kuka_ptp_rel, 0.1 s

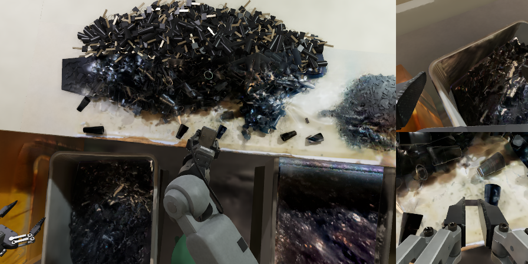R joints 29 84 -65 43 137 -25 62, 817 -68 58, 59 -17 -79, -27 -96 0, 17. L joints 12 2 40 -94 -77 12 22, 538 454 4, 72 -32 -62, -40 -92 0, 96. Camera 684 -36 947, 14 0 -99, 9 -100 1

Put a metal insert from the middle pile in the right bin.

R: PTP_REL {A1 0.00, A2 0.02, A3 0.01, A4 -0.05, A5 -0.01, A6 0.01, A7 -0.03}
R: GRIP(0.0)
L: GRIP(97.0)
